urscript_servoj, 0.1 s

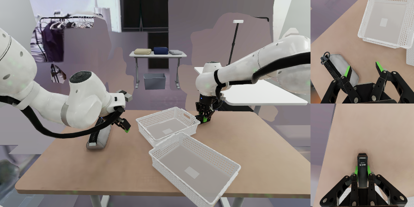R joints 5 33 11 -91 -6 123 82, 675 -250 27, 0 0 -100, -89 -46 0, 31. L joints -21 -15 -1 -156 -1 171 16, 477 215 103, 45 -20 -87, -55 -83 -9, 88. Camera -155 61 545, 89 -2 -45, -2 -100 1
servoj([0.0844, 0.5757, 0.1900, -1.5810, -0.0995, 2.1423, 1.4229]) # right
rq_move(165) # right
servoj([-0.3631, -0.2598, -0.0248, -2.7171, -0.0209, 2.9776, 0.2752]) # left
rq_move(0) # left

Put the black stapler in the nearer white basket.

servoj([0.0832, 0.5639, 0.1918, -1.5729, -0.0964, 2.1226, 1.4211]) # right
rq_move(254) # right
